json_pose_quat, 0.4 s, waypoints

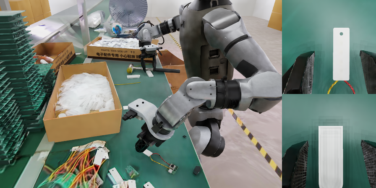R 133 -256 31, -10 50 -86, 98 17 -1, 41. L 200 243 30, 36 -35 -87, -70 -71 0, 37. Camera 228 637 403, -5 -87 -49, -100 6 0
{"right": {"position": [0.133, -0.256, 0.031], "rotation": [0.205, -0.620, -0.738, -0.167], "gripper": 0.041}, "left": {"position": [0.200, 0.243, 0.030], "rotation": [0.097, 0.894, -0.366, 0.239], "gripper": 0.037}}

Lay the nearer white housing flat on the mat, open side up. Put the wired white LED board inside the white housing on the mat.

{"right": {"position": [0.131, -0.258, 0.012], "rotation": [0.204, -0.620, -0.739, -0.168], "gripper": 0.040}, "left": {"position": [0.197, 0.239, 0.008], "rotation": [0.098, 0.895, -0.365, 0.237]}}
